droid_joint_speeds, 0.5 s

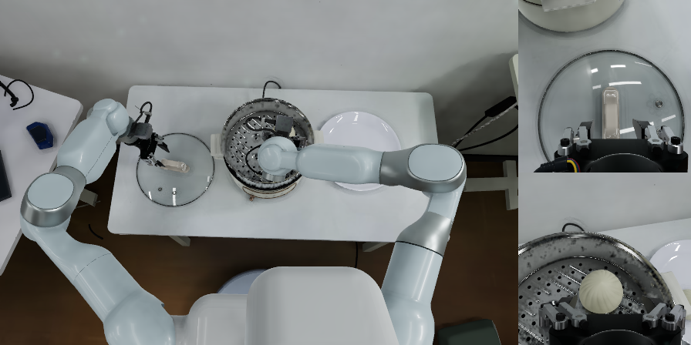R joints 35 69 -84 97 149 10 71, 575 -48 229, 55 -12 -82, -22 -98 0, 90. L joints -30 -44 98 -56 -35 -14 62, 536 357 108, -5 -30 -95, -98 17 0, 55. Camera 76 22 1345, 32 1 -95, 2 -100 -1

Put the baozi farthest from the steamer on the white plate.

[-0.06, 0.09, 0.00, -0.08, 0.00, 0.09, 0.03, 0.00, 0.00, 0.00, 0.00, 0.00, 0.00, 0.00, 0.00, 0.39]
